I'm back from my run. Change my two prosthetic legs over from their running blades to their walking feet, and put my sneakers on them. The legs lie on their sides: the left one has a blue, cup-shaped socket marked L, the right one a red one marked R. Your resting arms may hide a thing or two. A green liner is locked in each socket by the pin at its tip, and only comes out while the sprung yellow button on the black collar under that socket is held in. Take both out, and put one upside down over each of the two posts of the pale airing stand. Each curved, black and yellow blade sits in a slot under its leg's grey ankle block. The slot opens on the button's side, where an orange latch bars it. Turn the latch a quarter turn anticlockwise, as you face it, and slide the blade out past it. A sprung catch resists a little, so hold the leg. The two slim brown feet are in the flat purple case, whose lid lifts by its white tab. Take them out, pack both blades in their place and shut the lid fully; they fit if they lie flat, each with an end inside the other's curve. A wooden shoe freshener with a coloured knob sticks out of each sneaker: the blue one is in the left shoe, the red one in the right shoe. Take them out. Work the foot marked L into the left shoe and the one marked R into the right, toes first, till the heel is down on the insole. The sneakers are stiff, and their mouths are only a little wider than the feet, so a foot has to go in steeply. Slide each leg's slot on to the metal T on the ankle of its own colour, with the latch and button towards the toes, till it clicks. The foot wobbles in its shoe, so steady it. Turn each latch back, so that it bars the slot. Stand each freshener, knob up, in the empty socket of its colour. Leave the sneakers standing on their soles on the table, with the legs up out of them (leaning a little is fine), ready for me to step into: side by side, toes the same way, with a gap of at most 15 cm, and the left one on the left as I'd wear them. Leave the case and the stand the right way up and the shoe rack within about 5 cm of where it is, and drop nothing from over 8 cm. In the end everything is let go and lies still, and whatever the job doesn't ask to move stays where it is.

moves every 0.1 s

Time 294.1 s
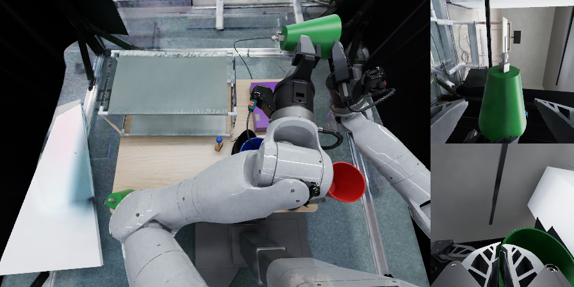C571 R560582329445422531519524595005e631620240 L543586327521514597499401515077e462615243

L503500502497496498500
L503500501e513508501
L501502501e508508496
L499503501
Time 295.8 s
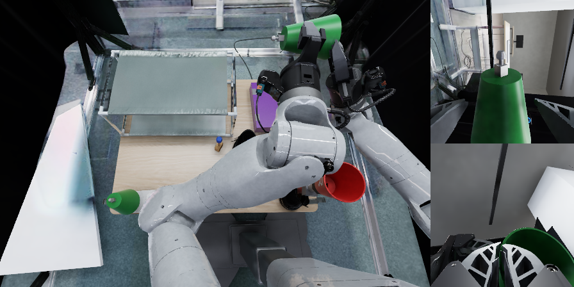C571 R560582329445422531519524595005e631620240 L546587336518516597501401517077e474621245

L501502509e514508497
L501500507e516509496
L501502506
L500501506
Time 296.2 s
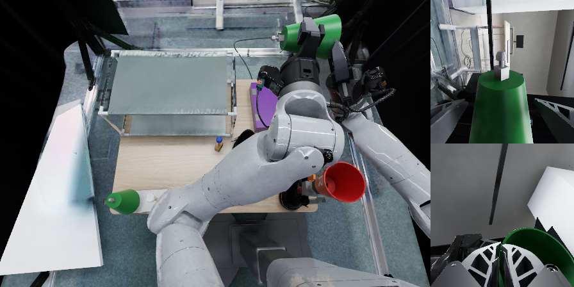C571 R560582329445422531519524595005e631620240 L546587339518517597501401517077e478623244

L501501505
L501500505e509504499
L501500505e510505498
L500501503500499500494
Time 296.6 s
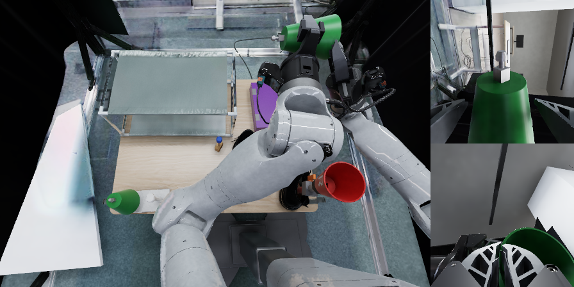C571 R560582329445422531519524595005e631620240 L546587341517516597501401516076e480624243

L500500501500499501494
L501500499500500501489
L502500499500501500489
L501500499500501500489
